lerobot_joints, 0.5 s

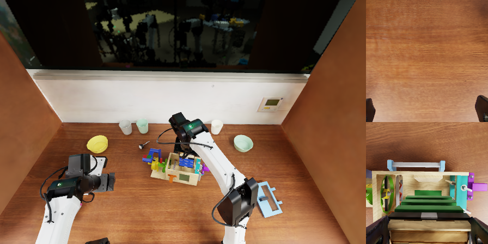R joints 31 108 115 -81 14 39, 369 -79 248, 34 -6 -94, -18 -98 0, 65. L joints 10 58 56 -58 5 9, 247 282 199, 49 0 -87, 1 -100 1, 85. Camera -57 -32 886, 69 -3 -73, -1 -100 3
{"right_j1.pos": 30.6, "right_j2.pos": 107.6, "right_j3.pos": 114.6, "right_j4.pos": -80.8, "right_j5.pos": 13.6, "right_j6.pos": 38.8, "right_grip.pos": 69, "left_j1.pos": 10.5, "left_j2.pos": 58.4, "left_j3.pos": 56.3, "left_j4.pos": -58.4, "left_j5.pos": 5.1, "left_j6.pos": 8.6, "left_grip.pos": 91}

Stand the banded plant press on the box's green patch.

{"right_j1.pos": 31.0, "right_j2.pos": 104.5, "right_j3.pos": 101.8, "right_j4.pos": -71.6, "right_j5.pos": 13.1, "right_j6.pos": 39.3, "right_grip.pos": 58, "left_j1.pos": 10.5, "left_j2.pos": 58.4, "left_j3.pos": 56.3, "left_j4.pos": -58.4, "left_j5.pos": 5.1, "left_j6.pos": 8.6, "left_grip.pos": 90}
